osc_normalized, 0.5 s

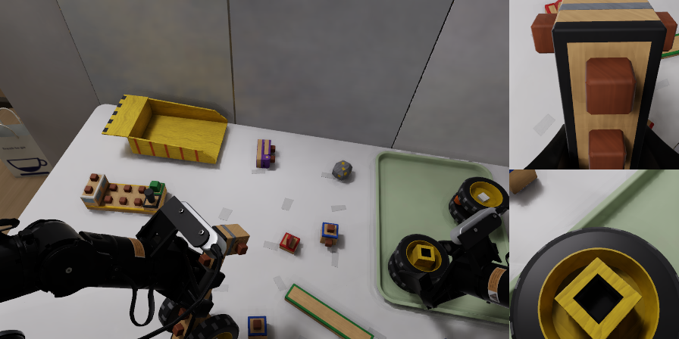R 333 -237 63, 48 53 -70, 73 -68 -1, 99. L 186 105 174, 38 -53 -76, -61 -76 23, 31. Camera -20 -9 693, 61 14 -78, 22 -97 0

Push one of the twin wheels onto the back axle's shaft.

[0.000, 0.003, 0.009, -0.010, 0.008, -0.013, 0.02, 0.000, 0.000, 0.000, 0.000, 0.000, 0.000, 1.00]
